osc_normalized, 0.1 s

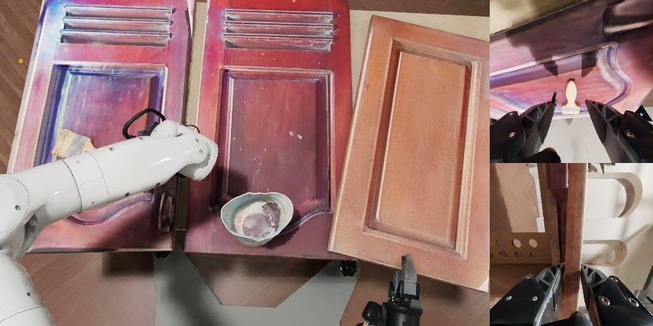R 292 -310 25, 100 -5 0, 0 -1 100, 21. L 436 307 87, 11 59 -80, -98 18 0, 46. Camera 176 27 1001, 29 3 -96, 11 -99 0

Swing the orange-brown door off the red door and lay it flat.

[0.005, 0.002, 0.047, 0.001, 0.042, -0.007, 1.00, 0.000, 0.000, 0.000, 0.000, 0.000, 0.000, -0.17]
